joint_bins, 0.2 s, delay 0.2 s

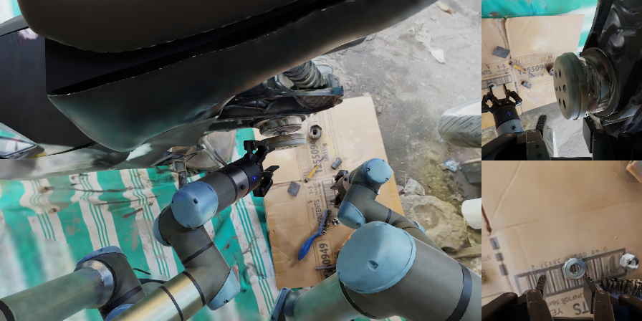R joints 66 -63 131 -151 -88 -112, 423 -300 56, -12 8 -99, -99 1 12, 46. L joints 40 -101 130 -164 -86 32, 448 -35 427, 50 -49 -71, 86 29 41, 44. Camera 270 24 1219, 20 2 -98, 11 -99 0

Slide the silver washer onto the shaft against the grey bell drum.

128 126 137 113 124 122 134 128 128 128 128 128 128 128
